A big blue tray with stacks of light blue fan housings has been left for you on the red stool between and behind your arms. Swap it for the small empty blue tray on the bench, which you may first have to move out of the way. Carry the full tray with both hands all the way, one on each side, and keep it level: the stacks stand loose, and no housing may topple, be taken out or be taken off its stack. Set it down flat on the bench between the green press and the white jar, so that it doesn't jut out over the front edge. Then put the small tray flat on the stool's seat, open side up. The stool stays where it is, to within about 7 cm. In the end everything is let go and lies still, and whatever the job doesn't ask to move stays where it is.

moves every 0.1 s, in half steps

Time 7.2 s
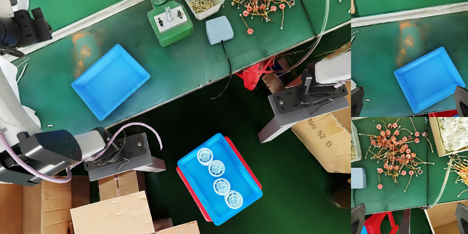C574 R567630382489589544597501524090 L394629338488588547597501524089

L500512496500498496491
L497526490499496493491
L496562477495492481482
L494586465495486470482
L495614453495480459482
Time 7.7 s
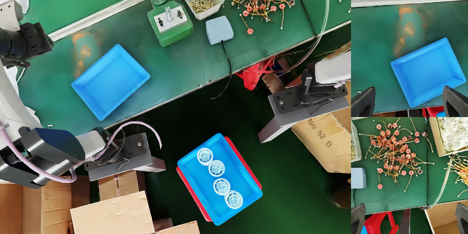C574 R567630382489589544597501524090 L392641332494592539595493532063

L498630452495478453482
L500640451496478451482
L501640453496480451482
L503636456495480453482
L501634460495482453488
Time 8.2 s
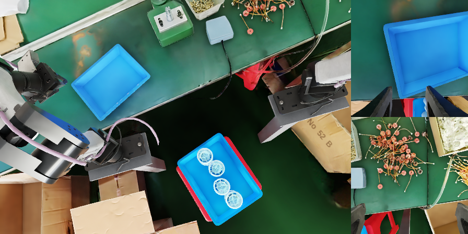C574 R567630382489589544597501524090 L391671318517594529579469552030

L501616466497486460495
L500596472497488469500
L501562486500494478500
L506540491502496484500
L507520499504498489500
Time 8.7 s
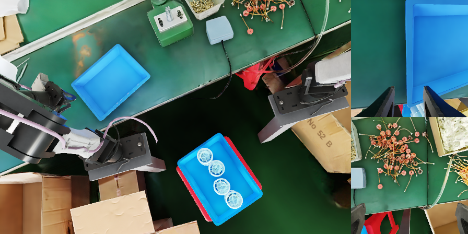C574 R567630382489589544597501524090 L389688313529592526569461561028

L511508500506500491500
L514502501503500493500
L515500500504500491500
L518500498502500490500
L518500498502500490500
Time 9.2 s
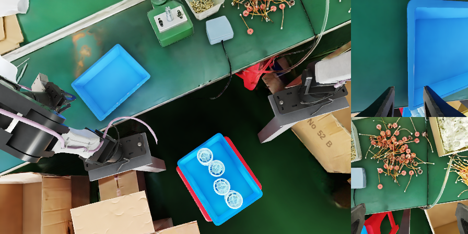C574 R567630382489589544597501524090 L389689313529592528569460560028

L517500496501500492500
L515500495501500492500
L510500496500500494500
L505500498
hold
